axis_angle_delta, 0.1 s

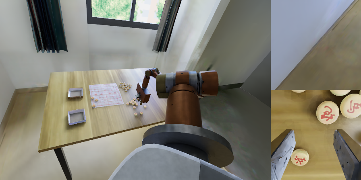R 362 -816 48, 1 0 -100, 75 -67 1, 32. L 611 471 -73, 65 2 -76, 2 -100 -1, 84. Base. Head -62 45. Camera 140 -46 778, 28 -74 -61, -87 -47 17

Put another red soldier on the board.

right position: -3.8 -2.0 -0.3; rotation: -0.36 0.81 -0.46 0.5; gripper: 3.1
left position: 0.0 0.0 0.0; rotation: -0.69 0.58 0.43 0.1; gripper: 8.3
base: 0.0 0.0 -0.1
